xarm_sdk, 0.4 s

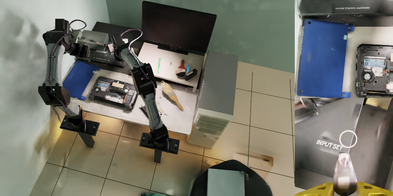R 446 89 118, 52 17 -84, 28 -96 -2, 19. L 275 276 306, 47 -1 -88, 1 -100 1, 94. Camera -473 -274 1284, 49 12 -86, 23 -97 0
right.set_servo_cartesian([446.4, 88.7, 118.1, -178.7, -33.1, 15.4])
right.set_gripper_position(167)
left.set_servo_cartesian([275.0, 275.9, 305.8, 179.3, -28.0, 0.7])
left.set_gripper_position(850)

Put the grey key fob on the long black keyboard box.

right.set_servo_cartesian([492.5, 113.8, 83.1, -180.8, -34.2, 12.6])
right.set_gripper_position(0)
left.set_servo_cartesian([275.0, 275.9, 305.9, 179.3, -28.1, 0.8])
